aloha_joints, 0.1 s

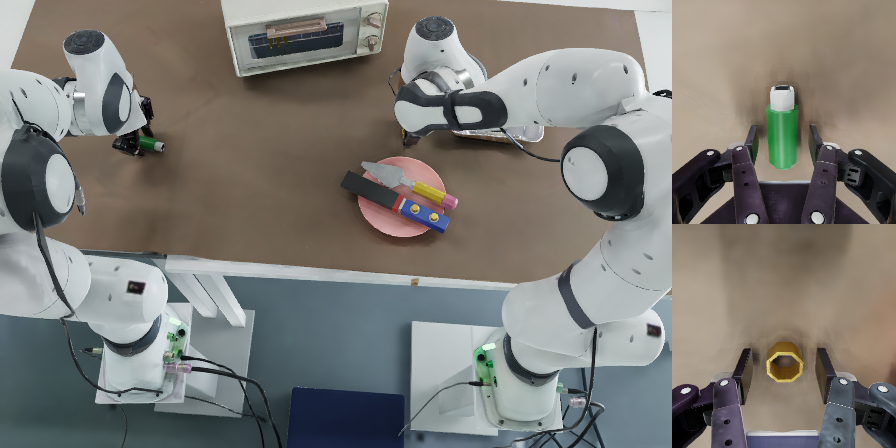R joints -9 15 36 -125 -14 137 125, 486 -143 4, 0 1 -100, -100 -6 0, 51. L joints -6 -11 9 -154 3 145 107, 402 466 13, 0 1 -100, -98 21 0, 49. Camera -223 -1 1111, 38 1 -92, 7 -100 2
[-0.108, -0.199, 0.165, -2.693, 0.044, 2.530, 1.872, 0.56, -0.150, 0.267, 0.635, -2.186, -0.251, 2.387, 2.174, 0.58]

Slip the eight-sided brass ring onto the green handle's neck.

[-0.108, -0.199, 0.165, -2.693, 0.043, 2.530, 1.872, 0.10, -0.154, 0.260, 0.639, -2.188, -0.246, 2.384, 2.162, 0.12]
